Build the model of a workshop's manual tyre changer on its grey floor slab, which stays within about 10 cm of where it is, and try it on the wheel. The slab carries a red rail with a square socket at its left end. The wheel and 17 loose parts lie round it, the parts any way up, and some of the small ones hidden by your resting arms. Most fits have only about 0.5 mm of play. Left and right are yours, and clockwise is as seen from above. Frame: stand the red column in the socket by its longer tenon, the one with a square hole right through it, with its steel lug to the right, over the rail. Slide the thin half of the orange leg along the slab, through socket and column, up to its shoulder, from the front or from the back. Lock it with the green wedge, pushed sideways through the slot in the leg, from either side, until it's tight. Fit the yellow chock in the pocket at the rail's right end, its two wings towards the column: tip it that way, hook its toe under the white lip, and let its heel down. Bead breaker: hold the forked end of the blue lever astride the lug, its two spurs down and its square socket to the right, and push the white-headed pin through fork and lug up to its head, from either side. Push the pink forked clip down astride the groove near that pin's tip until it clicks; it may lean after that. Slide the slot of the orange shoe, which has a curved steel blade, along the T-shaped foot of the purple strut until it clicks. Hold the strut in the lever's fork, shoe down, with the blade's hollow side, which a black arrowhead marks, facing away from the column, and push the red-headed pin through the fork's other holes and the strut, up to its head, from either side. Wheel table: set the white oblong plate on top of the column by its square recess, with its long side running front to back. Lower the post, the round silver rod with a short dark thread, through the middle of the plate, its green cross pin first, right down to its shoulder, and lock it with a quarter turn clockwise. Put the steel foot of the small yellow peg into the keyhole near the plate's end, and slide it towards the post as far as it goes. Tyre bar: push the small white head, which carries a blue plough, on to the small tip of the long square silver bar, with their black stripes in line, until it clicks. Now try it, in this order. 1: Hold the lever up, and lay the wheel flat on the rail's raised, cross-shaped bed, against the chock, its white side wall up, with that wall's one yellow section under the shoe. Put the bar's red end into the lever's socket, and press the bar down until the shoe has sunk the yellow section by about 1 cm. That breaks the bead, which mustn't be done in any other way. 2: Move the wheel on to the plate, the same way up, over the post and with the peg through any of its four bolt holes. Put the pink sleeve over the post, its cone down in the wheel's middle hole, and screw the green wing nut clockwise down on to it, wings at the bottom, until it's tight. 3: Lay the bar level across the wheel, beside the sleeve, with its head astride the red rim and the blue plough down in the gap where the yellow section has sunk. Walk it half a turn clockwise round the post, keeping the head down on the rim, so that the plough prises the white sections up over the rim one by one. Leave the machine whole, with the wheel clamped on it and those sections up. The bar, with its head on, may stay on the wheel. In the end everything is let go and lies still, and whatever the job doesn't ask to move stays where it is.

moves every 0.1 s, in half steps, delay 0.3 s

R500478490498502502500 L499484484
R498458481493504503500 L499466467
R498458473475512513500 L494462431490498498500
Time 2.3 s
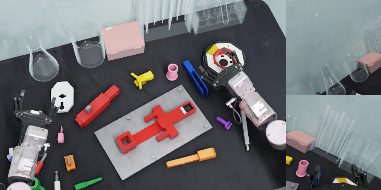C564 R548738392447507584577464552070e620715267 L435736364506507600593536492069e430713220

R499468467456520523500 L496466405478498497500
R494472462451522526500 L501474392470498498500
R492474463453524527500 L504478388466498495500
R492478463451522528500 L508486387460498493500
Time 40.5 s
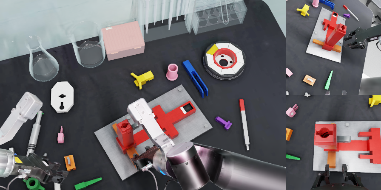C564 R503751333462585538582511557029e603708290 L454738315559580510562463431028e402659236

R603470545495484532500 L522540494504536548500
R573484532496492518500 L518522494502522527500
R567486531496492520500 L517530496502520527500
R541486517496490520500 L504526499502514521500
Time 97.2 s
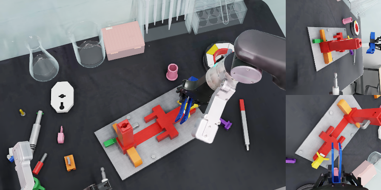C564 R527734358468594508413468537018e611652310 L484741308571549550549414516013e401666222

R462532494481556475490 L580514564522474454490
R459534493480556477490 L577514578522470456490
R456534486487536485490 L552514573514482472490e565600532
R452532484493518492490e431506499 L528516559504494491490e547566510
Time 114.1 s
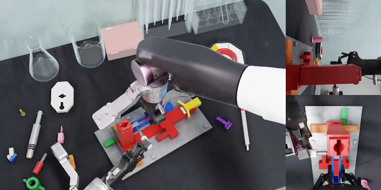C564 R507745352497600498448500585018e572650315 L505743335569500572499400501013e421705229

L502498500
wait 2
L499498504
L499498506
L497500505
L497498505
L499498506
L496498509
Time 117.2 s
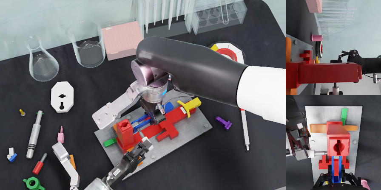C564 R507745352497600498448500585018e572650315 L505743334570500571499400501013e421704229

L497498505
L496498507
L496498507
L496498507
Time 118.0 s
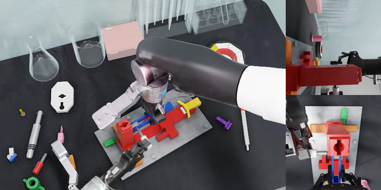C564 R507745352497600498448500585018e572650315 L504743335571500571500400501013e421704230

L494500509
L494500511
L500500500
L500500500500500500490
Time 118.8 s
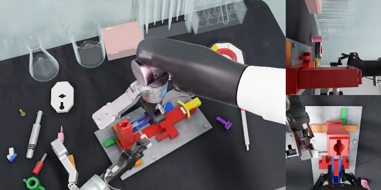C564 R507745352497600498448500585018e572650315 L504743336571500570499400501013e421704230

L500500498
L503500497
L504500493
L506500491
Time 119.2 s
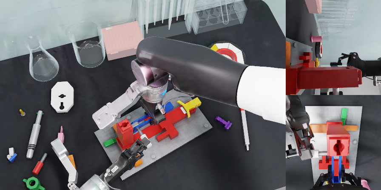C564 R507745352497600498448500585018e572650315 L504742336571500570499400501013e421704230

L504500493
L503500497
hold
hold
hold
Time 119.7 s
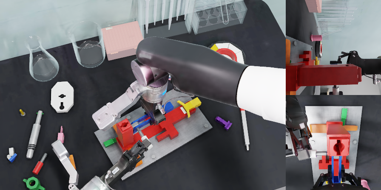C564 R507745352497600498448500585018e572650315 L505742335571500570499400501013e421704230

L502498498
L504498499
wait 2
L500498502
L499498504
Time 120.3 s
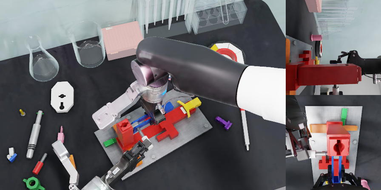C564 R507745352497600498448500585018e572650315 L505742335571500570499400501013e421704230

L499498506
L497498505
L497498505
L496498507
L496498511
L493496513
L494496511
L500500500
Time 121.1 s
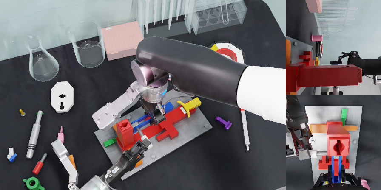C564 R507746352497600498448500585018e572650315 L504743335571500570499400501013e421704230

L500500500500500500490
hold
hold
hold
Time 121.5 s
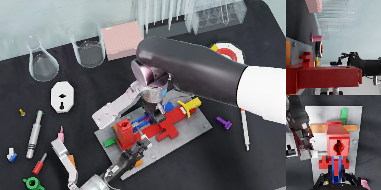C564 R507745352497600498448500585018e572650315 L504743335571500570499400501013e421704230

L503500495
L506500491
L506500491
L503500497
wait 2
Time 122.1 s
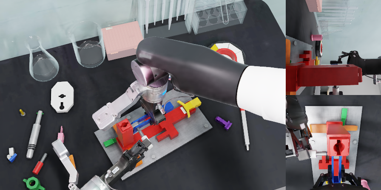C564 R507745352497600498448500585018e572650315 L505742334572500569499400501013e421704230

L496500499
L493502496502500502490
L494500499
L495500503
L497498503
L497498503
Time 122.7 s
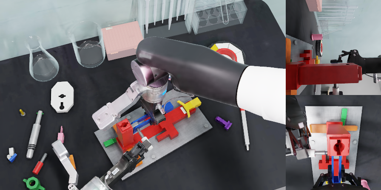C564 R507745352497600498448500585018e572650315 L505743334572501569500400501013e421704230

L497498505
L497500505
L494500507
L494500507
L494500507
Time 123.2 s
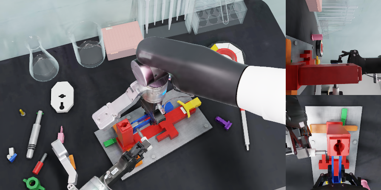C564 R507745352497600498448500585018e572650315 L504743334572501569500400501013e420704230

L494500507
L492500510
L489500514
L491500512
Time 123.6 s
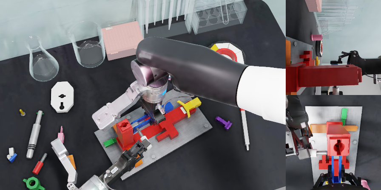C564 R507745352497600498448500585018e572650315 L504743335572501569500400501013e421704230

L492500509e507508495
L492500509e507508495
L490500510
L489500512
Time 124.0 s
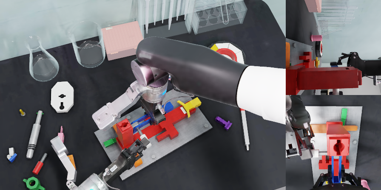C564 R507745352497600498448500585018e572650315 L504743336573501568500400501013e421704231

L500500500500500500490
hold
hold
hold
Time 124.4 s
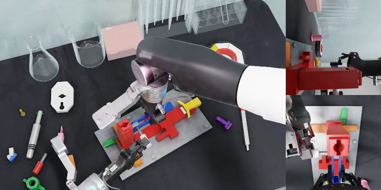C564 R507745352497600498448500585018e572650315 L504742336573500568500400501013e421705230

R502500500
R502498500 L500498500
hold
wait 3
L500498502
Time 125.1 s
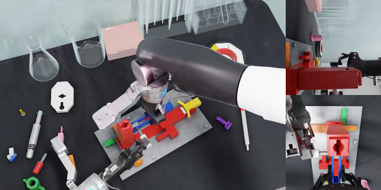C564 R507745352497600498448500585018e572650315 L504742336573501568500400501013e421705230

L498500502
L497500503
L497500503
L497500505
L496500507
L496500507
L497500505
L497498503
L497498505
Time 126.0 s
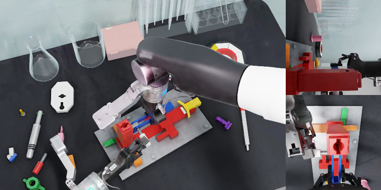C564 R507745352497600498448500585018e572650315 L503742336573501568500400501013e421705230

L497500505
L497500505
L497500503
L497500503
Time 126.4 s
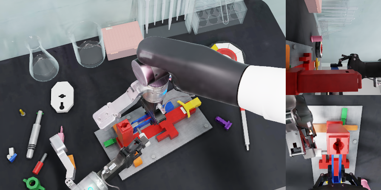C564 R507745352497600498448500585018e572650315 L503742337573501568500400501013e421705230

L497500503
L497500503
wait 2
L500500502
R498502498 L500500500
R498502498 L500500502
R500500498 L498500502
L497500503
L499500504
L502498502
L502498500
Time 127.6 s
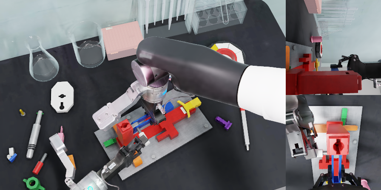C564 R507745352497600498447500585018e572650315 L503742337573500569500400501013e422705231

L502500500
L500500500
L500498500
Re494490499 L500498502
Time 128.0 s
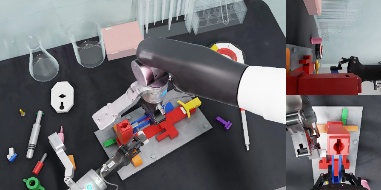C564 R507745352497600498448500585018e572650315 L502742338573501569500400501013e422705231

Re492488498
L502500502
hold
hold
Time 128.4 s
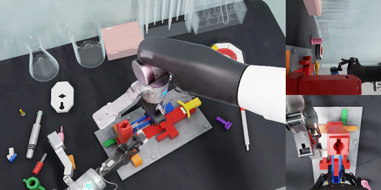C564 R507745352497600498448500585018e572649315 L502742339573501569500400501013e422705232

hold
hold
hold
hold
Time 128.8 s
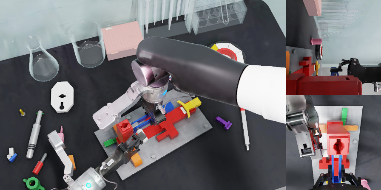C564 R507745352497600498448500585018e571648315 L502742339573501569500400501013e422705232

hold
L498500502
L496500507
L496500507
L497500505
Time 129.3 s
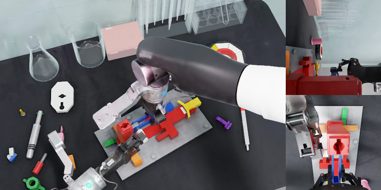C564 R507745352497600498448500585018e571648315 L502742339573500568500400501013e422705232

L497500505
L497500505
L497500505
L497500505
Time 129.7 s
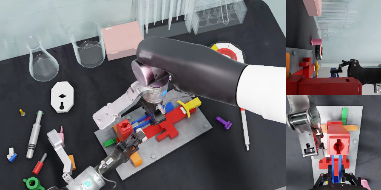C564 R507745352497600498448500585018e571648315 L501742340573500568500400501013e422705233

L497500505
L497500503
L497500503
L497500503
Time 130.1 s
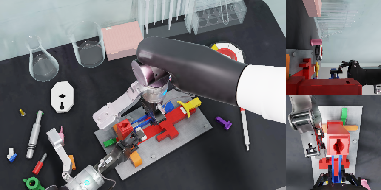C564 R507745352497600498448500585018e571648315 L501742340573500568499400501013e422705233

L497500503
L497500503
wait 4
L498500502500498500514
L498500502500498500508
L500500502500500500505
L503502497
L505500497
L505500497
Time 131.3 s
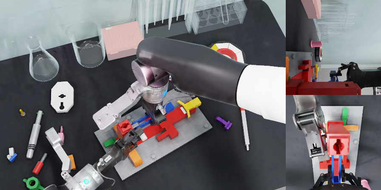C564 R507745352497600498448500585018e571648315 L500742341572500569499400501021e422705233

L498500489
L492500482
R498504502494500509490 L477502473
R498508500490500516490 L472502469
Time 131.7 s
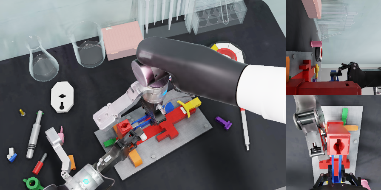C564 R507745352497600498448500585018e572649315 L500742341573500569499400501021e422704232

R502508500494502511490 L480502479
R500506498491500512490 L491500492
R497508497488500518490
R502508502494502511514
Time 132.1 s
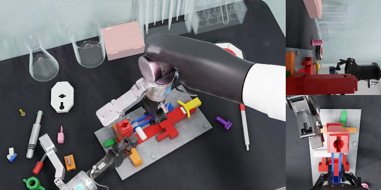C564 R507746352490599494448500585018e575650316 L496743336573501569500400501021e419703230

R500504500499502504508
R498500500500500502506
hold
hold
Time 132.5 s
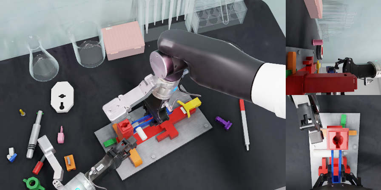C564 R506747352482598489448500585023e578652316 L496742336573501569500400501021e419702229

hold
R502492498
R504482501
R503478505
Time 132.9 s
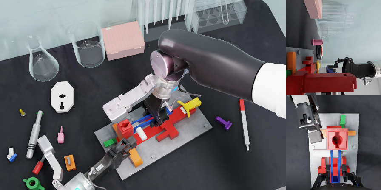C564 R506747352482598489448500585026e578652316 L496742336573500569500400501021e419702229

R503480505
R503482503
R503482503e497480497
R502482502e497478497
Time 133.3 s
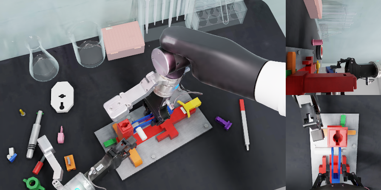C564 R507744352482598489447500585026e579650316 L496742336573500568499400501021e419702229

R503484505
R502490502
R502496502
hold
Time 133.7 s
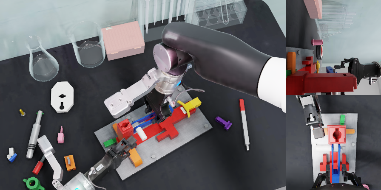C564 R507741352482598489448500585026e579648316 L496742336573500568499400501021e419702229

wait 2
R514482503499502506500 L482494480502500502500
R528464504497504512500 L465486462503500505500
R547464510494510536500 L447492452519496527507
R559474509490514555500 L441494450533492546507
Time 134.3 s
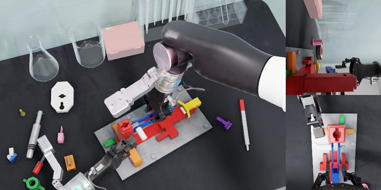C564 R508740352481597488448500585026e584647316 L495741334573500568500400500021e417700227

R578488509487520561500 L440500456536488551500
R573496504485518560500 L443502461536488553500
R569500503485518560500 L443508469532484552500
R567502504485520558500 L442512477529480553500
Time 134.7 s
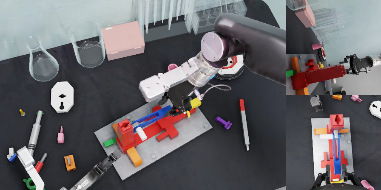C564 R519733354448584486457488590026e605650312 L483740325569506573528406481027e411692219

R564504506485520558500 L440518483523476554500
R560506507485518558500 L437520490517474555500
R544512503488514546500 L436526503507472555500
R526516502491512533500e508556483 L435530515498470555500
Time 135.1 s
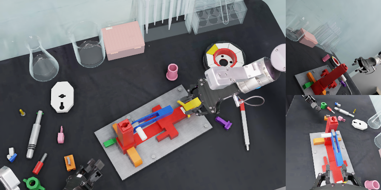C564 R530730355414550487475481595026e624662304 L471742321553513584566432469027e407684212

R509508498494506517500 L438532530486474554500
R504508499497502505500 L442536543476476552500
R500500500 L447538564471482551500
L458542579465486548500
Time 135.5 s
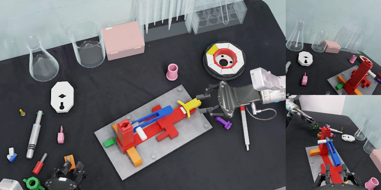C564 R536732355404526492487483598026e627671300 L456750324525533591593466486027e406682212

L470532580481492529500e529558555
L489528569496498509500e530552543
L491528533
L497508512
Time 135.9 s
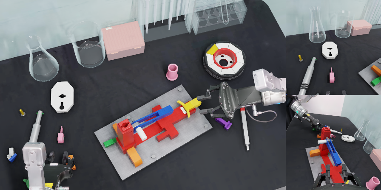C564 R537732355404525492487483598026e627672300 L447759337502556583600497500027e408687219

hold
hold
hold
L502510521
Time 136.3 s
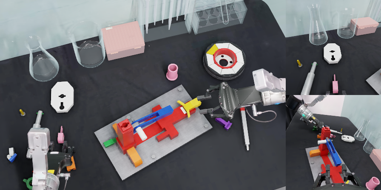C564 R537732355404525492487483598026e627672300 L445762341501557582600498501027e411693224

L500522537
L501520531
L500514518
L501512515
L501512515
L502508509500500502473
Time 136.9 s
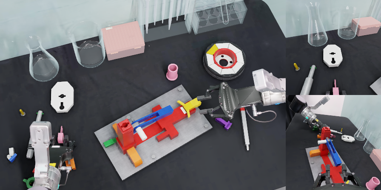C564 R537732355404525492487483598026e627672300 L445766346501557582600498501027e413695227

L502504502500500502473
L502500500500500500485
L500502500498500500489
L500502500500500500489
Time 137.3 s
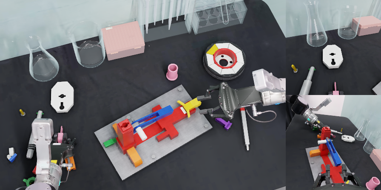C564 R537732355404525492487483598026e627672300 L446767348500557582600499501012e414696229

L500500500500500500489
L502490498
L502482498
L498448502
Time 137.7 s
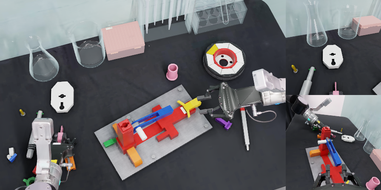C564 R537732355404525492487483598026e627672300 L445767348500557582600499501012e414696229

L493420503
L494438507
L497474505
hold
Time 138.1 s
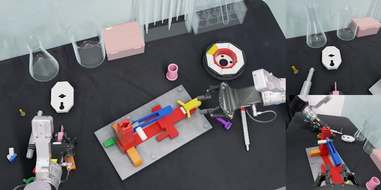C564 R537732355404525492487483598026e627672300 L446759347501558581600498501012e413694228

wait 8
L506474499
L514448501
L529422506509522514490
L540414507516542528490
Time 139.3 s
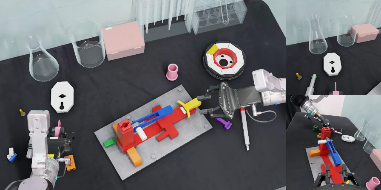C564 R537732355404525492487483598026e627672300 L446755347500558581600499501012e410691228

L538424504519548535490
L538436502521548537490
L537446500522544540490
L536452502524542540490
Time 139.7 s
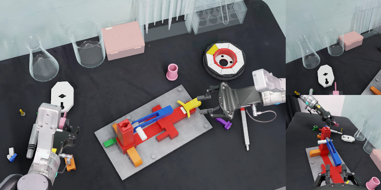C564 R537732355404525492487483598026e627672300 L452740349509552585597513481012e408686227

L538458502524542542490
L536462502523540544490
L536466502523538544490
L534470501523536546490
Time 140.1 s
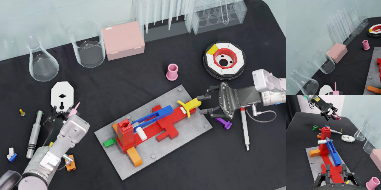C564 R537732355404525492487483598026e627672300 L461727350525541588574550455012e405679227

L534474501522534548490
L534476501522534548490
L534482501520536549490
L534484501520536549490
